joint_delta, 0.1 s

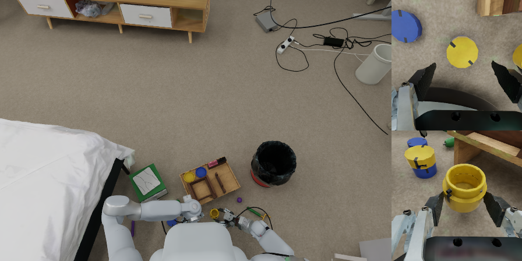R joints -64 51 -11 70 13 23 -27, 309 -112 52, 39 77 -51, 90 -44 2, 60. L joints 5 -66 75 -96 -142 -10 -67, 274 26 100, -1 0 -100, 29 -96 0, 85. Camera 46 -5 1562, 50 0 -87, -3 -100 -1

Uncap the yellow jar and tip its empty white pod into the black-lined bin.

R513523494455495522493459 L494499507500495497503501
